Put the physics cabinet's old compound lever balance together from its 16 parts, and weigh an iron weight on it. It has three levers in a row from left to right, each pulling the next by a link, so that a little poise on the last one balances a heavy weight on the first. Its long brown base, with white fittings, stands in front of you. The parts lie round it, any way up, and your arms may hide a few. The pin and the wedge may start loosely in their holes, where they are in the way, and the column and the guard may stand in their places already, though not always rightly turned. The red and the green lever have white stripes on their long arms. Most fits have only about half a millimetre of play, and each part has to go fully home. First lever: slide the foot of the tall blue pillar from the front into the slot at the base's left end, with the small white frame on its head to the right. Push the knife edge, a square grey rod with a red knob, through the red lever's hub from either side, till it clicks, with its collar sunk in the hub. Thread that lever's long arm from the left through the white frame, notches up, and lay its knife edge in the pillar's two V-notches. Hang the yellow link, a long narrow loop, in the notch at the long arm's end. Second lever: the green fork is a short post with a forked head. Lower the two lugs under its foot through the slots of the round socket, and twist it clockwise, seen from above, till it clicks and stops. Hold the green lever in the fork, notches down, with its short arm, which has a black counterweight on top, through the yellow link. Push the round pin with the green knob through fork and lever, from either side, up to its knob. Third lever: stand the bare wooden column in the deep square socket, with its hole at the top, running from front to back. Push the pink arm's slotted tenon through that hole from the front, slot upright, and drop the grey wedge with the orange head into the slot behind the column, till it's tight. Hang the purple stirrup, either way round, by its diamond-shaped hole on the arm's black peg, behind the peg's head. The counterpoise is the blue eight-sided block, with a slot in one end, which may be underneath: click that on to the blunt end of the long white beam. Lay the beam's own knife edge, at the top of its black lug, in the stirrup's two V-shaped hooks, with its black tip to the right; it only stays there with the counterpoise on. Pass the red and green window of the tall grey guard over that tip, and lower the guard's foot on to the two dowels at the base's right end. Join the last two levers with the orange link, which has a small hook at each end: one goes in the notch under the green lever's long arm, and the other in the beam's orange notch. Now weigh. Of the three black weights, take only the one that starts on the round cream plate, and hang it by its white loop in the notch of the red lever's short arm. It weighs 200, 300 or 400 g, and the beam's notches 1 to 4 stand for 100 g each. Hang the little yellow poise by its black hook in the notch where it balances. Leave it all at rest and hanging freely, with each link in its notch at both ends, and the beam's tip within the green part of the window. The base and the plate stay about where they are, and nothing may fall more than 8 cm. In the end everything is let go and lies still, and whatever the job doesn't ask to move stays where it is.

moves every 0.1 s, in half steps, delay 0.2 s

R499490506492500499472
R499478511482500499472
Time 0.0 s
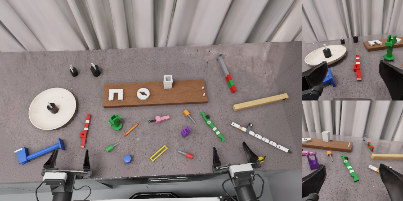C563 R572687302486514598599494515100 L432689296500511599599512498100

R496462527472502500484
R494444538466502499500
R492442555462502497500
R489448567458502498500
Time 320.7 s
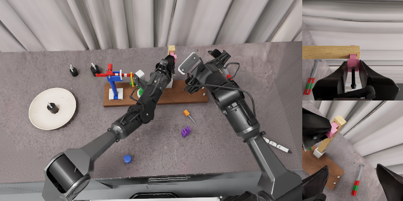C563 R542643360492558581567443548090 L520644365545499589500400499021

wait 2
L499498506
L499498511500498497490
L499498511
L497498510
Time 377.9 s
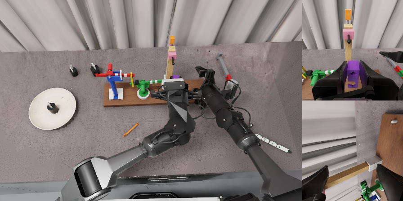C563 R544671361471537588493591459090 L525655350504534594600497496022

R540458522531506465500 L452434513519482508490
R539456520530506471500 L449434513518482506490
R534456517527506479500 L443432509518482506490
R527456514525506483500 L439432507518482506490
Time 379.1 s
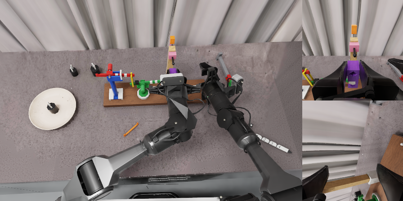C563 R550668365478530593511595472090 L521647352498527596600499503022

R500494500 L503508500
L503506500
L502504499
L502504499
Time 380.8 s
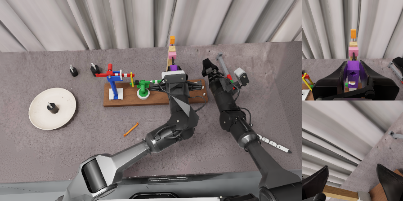C563 R558662369484515598554584496090 L522646354497525597600500503022

R499494508521490453500
R495494507522490454500
R494496505522490454500
R490498503524488456500
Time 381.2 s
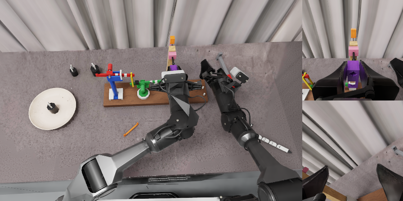C563 R558661370481508598574567508090 L522646354497525597600500503022

R488500502522488457500
R483502498522486457500
R482502496520486458500
R479504493522484460500
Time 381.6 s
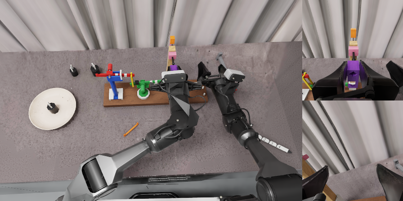C563 R557660371475502597587544521090 L522646354497525597600500503022

R478508492522484460500
R474510487521482463500
R475512484521482463500
R484510490513488477500
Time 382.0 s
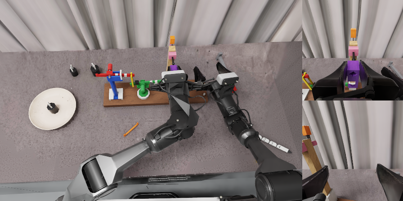C563 R553660369465498594592518535090 L522646354497525597600500503022

R488510492512490483500
R492512493510492487500
R492514493508492488500
R493512495507492489500
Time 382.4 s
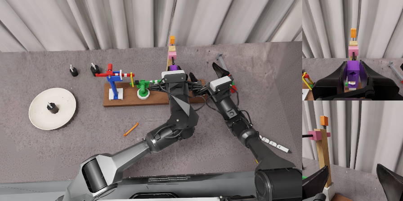C563 R548660367456495589590499544090 L522646354497525597600500503022

R495512494505494491500
R496512495505494493500
R496514495505494493500
R502512499
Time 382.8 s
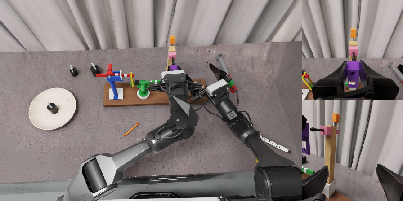C563 R545661365449495586586487550090 L522646354497525597600500503022

R507510502
R509508505497504505500
R513506507495504507500
R513506507495504507500
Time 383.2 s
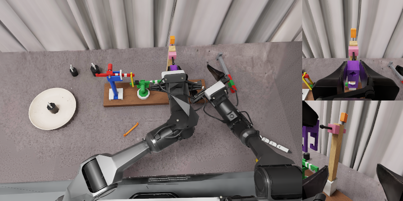C563 R543662363445494584583481553090 L522646354497525597600500503022

R511504507495504507500
R507504505497504505500
R505502503
R504502502
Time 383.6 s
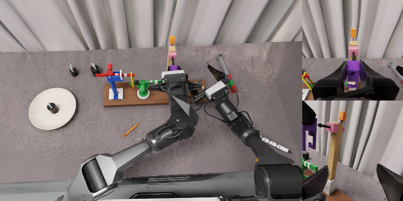C563 R544662364446495584583482552090 L522646354497525597600500503022

hold
hold
hold
L502500506
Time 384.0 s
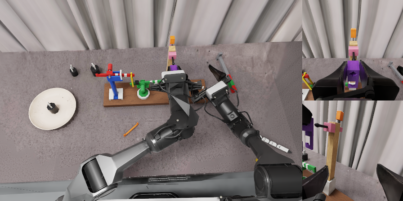C563 R545663364447494585584484551090 L522646354497525597600500503022

L504500512
L502500512
L502502506
hold
hold
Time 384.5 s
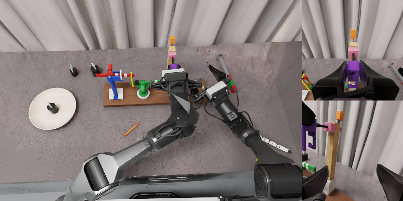C563 R545663364447494585584484551090 L522646356496525597600500504022

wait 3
L502498506
L503498510
L501498514
L501500517
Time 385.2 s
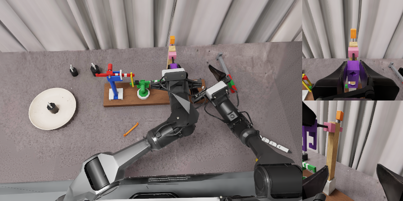C563 R545663364447494585584484551090 L522646356496526597600500504022

L502500512
L502500506
L502502503
hold
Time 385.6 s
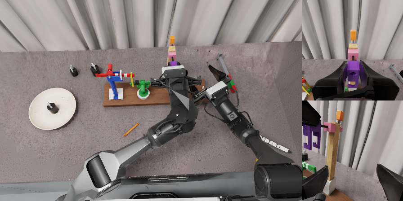C563 R545663364447494585584484551090 L522646358496526597600500504022

hold
L501500507
L500500513
L501500517
L499500518
L501500517
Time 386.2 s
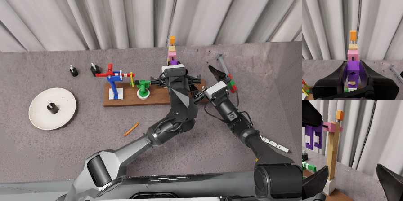C563 R545663364447494585584484551090 L522646360497525597600500504022

L501500517
L501500517
L501498517
L500498513
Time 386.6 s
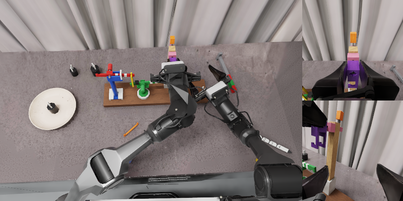C563 R545663364447494585584484551090 L522646363496525597600500504022

L501498507
hold
L503496500
L502496499
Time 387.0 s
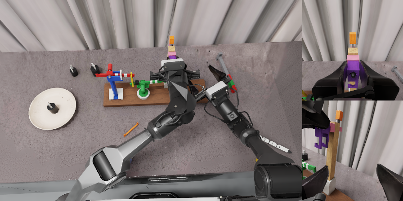C563 R545663364447494585584484551090 L522646365496526596600500504022

L502496499
hold
hold
hold
L500500500
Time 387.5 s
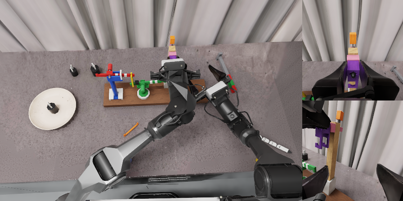C563 R545663364447494585584484551090 L522646365497526597600500503022

L502500499
L502502499500500500514
L502500499500500500512
L502500499500500500510
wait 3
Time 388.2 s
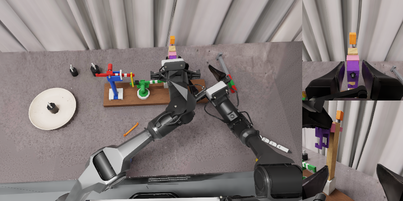C563 R545663364447494585584484551090 L522646365497526597600500503033

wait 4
R508498507497504505460 L501500492
R518498514492508512460 L502498483
R531496524485514520462 L501494466
R542494530481518528482 L500488452
R549490533480520533493 L497482444
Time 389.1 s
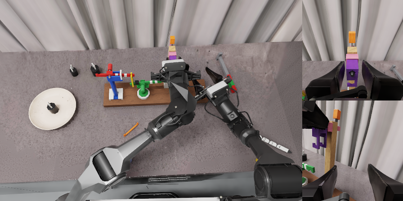C563 R547663365450496586586489550051 L523647364497526596600500503033

R555486533480522536500 L494480444
R556486532481522538500 L491488463
R558486531481522538500 L491494482
R557486526481522538500 L491500495
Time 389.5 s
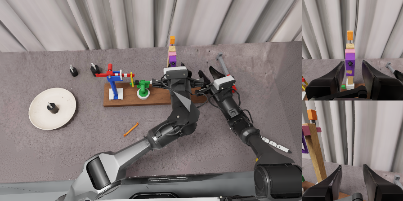C563 R554665370461500592591510539039 L524644355499526597600499501033

R555486525484520538500 L490504497
R555486521484520538500 L492504499
R553484519487520538500 L492502499
R552486517487520538500 L493500498
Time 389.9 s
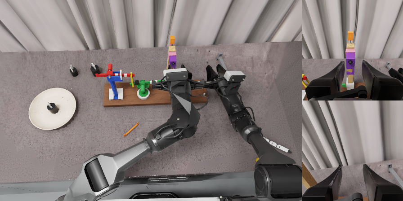C563 R562666374473505596591534524039 L524644354499526597600499502033

R550484514490520539500 L496500498
R547484514490520539500
R546484512491518537500
R546484512491518537500
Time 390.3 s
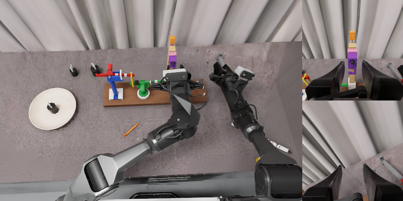C563 R570668376484510598582556508039 L523644354497526597600500503033

R544484511491518537500
R543486509493518536500
R540488509493518536500
R539488507493518536500
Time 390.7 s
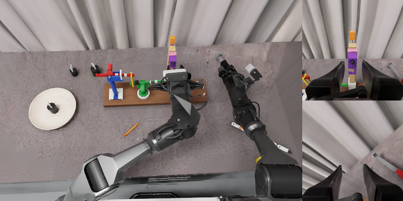C563 R577669378493516599567574493039 L523644354497526597600500503033

R539490507493518536500
R538492506495516535500
R535492505495516535500
R525490506499510521500
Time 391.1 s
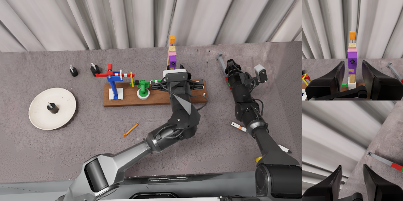C563 R583671378501522598545587480039 L523644354497526597600500503033

R522490505499510518500
R521490507498508517500
R522490505496510518500
R522490505498510520500
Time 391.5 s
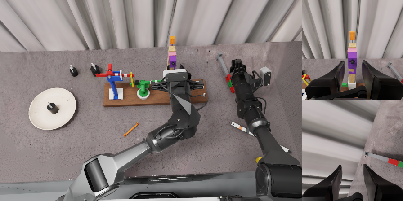C563 R586673378505526596526593474039 L523644354497526597600500503033

R522492505498510517500
R524492504499510518500
R518490504500506510500
R514486504
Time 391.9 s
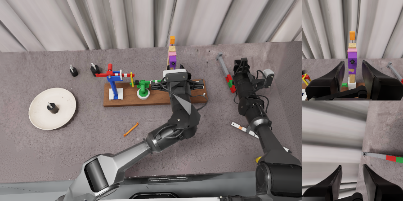C563 R588674378507531595510595469039 L523644354497526597600500503033

R508484504503500495500
R508482504503498490500
R507482505504498489500
R507482505503498488500
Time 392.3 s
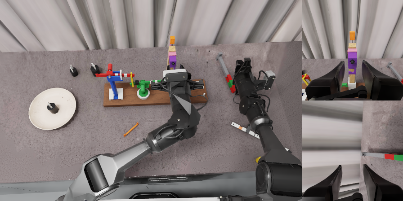C563 R589675378508532594502595468039 L523644354497526597600500503033

R505484503504498489500
R504488502502498493500
R503494500
R501494502
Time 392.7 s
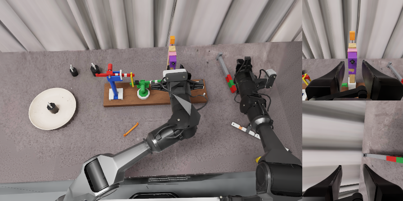C563 R590673379508531595505595468039 L523644354497526597600500503033

hold
R507502499498506514500
R513510500494512528500
R518516501491516540500
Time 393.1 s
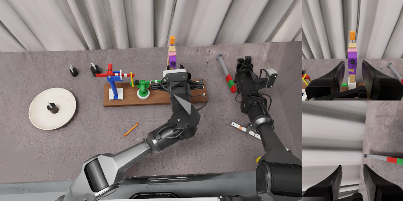C563 R590673379508531595506595469039 L523644354497526597600500503033

R520524499489518547500
R519528498489518550500
R516528498487518548500
R513528497487518548500
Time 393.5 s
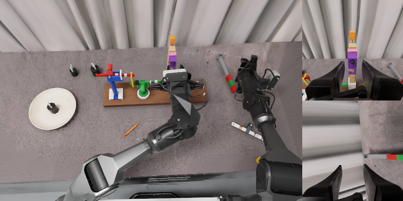C563 R593674379511535593486593466039 L523644354497526597600500503033

R512528498487518548500
R509530498489518550500
R506532498489518550500
R503532498489518550500
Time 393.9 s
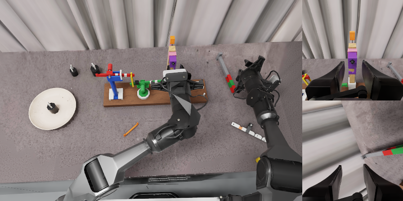C563 R595677379511543590460585465039 L523644354497526597600500503033

R500534497487518551500
R498534497487518551500
R495534497485516552500
R489534496485516552500
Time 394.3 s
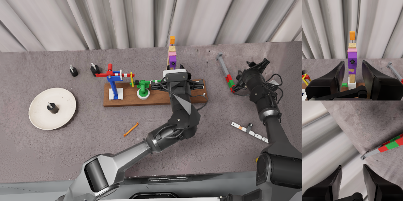C563 R597680379509549587437571467039 L523644354497526597600500503033

R486534496485514552500
R482534496485514552500
R479534496484512554500
R475532497485512555500
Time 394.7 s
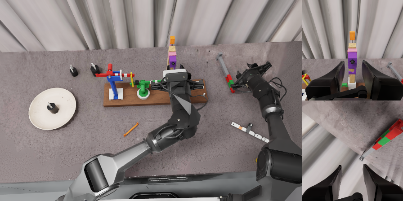C563 R596684380505555583419552471039 L523644354497526597600500503033

R469532496484510556500
R465532497485510558500
R462532500485508558500
R458540505487504548500
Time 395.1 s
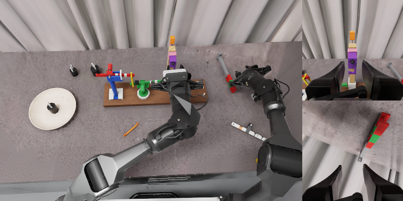C563 R595688381498560580407529476039 L523644354497526597600500503033

R459544507488502540500
R459542507490500533500
R462534504493496526500
R464526503495494519500
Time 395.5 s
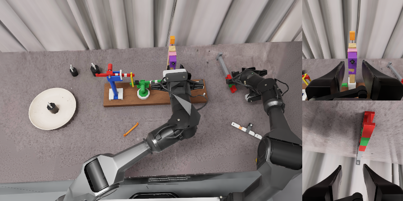C563 R593693383491562578402509482039 L523644354497526597600500503033

R466518502497494515500
R467516500497494512500
R467514500497494512500
R467516500497494512500
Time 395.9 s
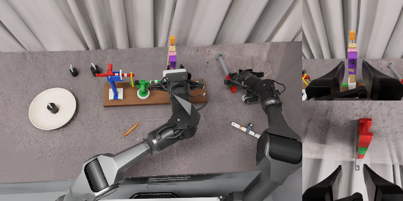C563 R592698384489563577402505482039 L523644354497526597600500503033

R464516500497494512500
R465510497497494512500
R465504495496494514500
R465502492496494514500
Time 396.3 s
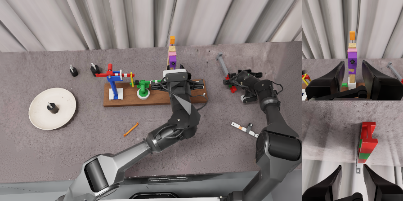C563 R592700386490563577402506483039 L523644354497526597600500503033

R465500492496494514500
R465500492496492514500
R465500492496492514500
R468500492497494512500
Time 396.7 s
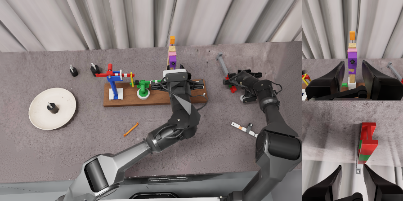C563 R592701386490563577402505483039 L523644354497526597600500503033

R475500494497496510500
R485498494499496506500
R493500495
R498500497
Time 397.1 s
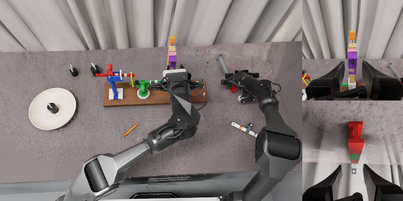C563 R588701385485563576402500481039 L523644354497526597600500503033

R502500496
R502500496
hold
hold
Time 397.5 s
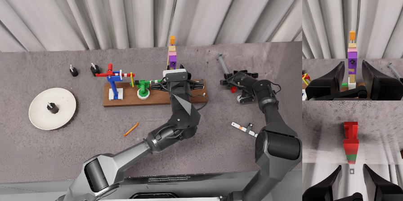C563 R587701385484563576402499479039 L523644354497526597600500503033

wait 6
R498510514
R497518525
R495522532498502501500
R493520526
